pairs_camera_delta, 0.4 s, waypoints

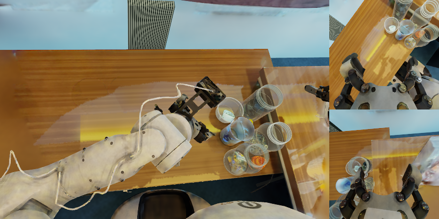R 525 -74 771, -13 -42 90, 99 1 15, 111. L 90 23 655, 41 -15 90, 67 72 -18, 119. Camera 873, 14 -35 -93

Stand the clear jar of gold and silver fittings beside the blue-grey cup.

R: position x=+0 y=+0 z=+0 rotation rx=+0.1 ry=+0.0 rz=+0.0 grip=+1 | L: position x=-61 y=-43 z=-10 rotation rx=+1.8 ry=-1.3 rz=-4.6 grip=+1
